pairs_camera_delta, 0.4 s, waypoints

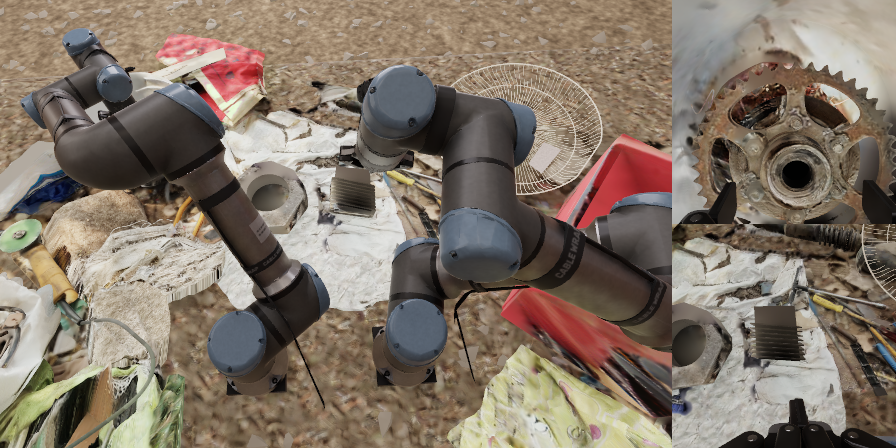R 69 -107 730, 0 9 100, 100 9 -1, 0. L -594 -276 1183, 2 49 87, 93 -33 17, 88. Camera 984, -2 -50 -87

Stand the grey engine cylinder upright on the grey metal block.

R: position x=+0 y=+1 z=+13 rotation rx=-1.4 ry=+0.0 rz=+4.3 grip=-1 | L: position x=+4 y=-17 z=-30 rotation rx=-0.6 ry=+0.2 rz=-0.5 grip=-1
